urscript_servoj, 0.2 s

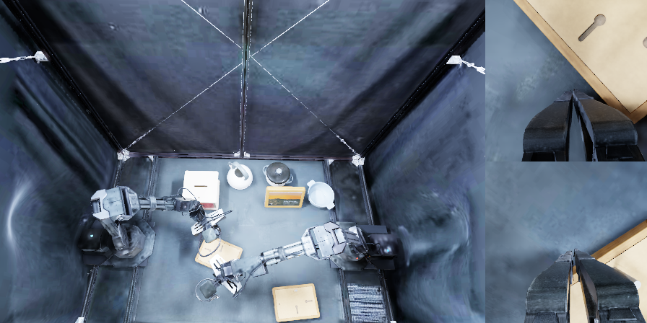R joints 14 33 -11 -2 45 -26, -134 87 40, -7 37 -93, 76 63 19, 0. L joints 22 9 39 129 -35 -53, 44 93 27, -31 -43 -85, -47 84 -26, 0. Camera -215 15 1235, 45 -2 -89, 1 -100 2
servoj([0.2510, 0.5776, -0.1967, -0.0392, 0.7841, -0.4598]) # right
rq_move(255) # right
servoj([0.3795, 0.1518, 0.6758, 2.2518, -0.6085, -0.9314]) # left
rq_move(255) # left

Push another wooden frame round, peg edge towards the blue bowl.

servoj([0.2499, 0.5968, -0.1852, -0.0350, 0.7840, -0.4628]) # right
servoj([0.3795, 0.1520, 0.6762, 2.2515, -0.6085, -0.9288]) # left
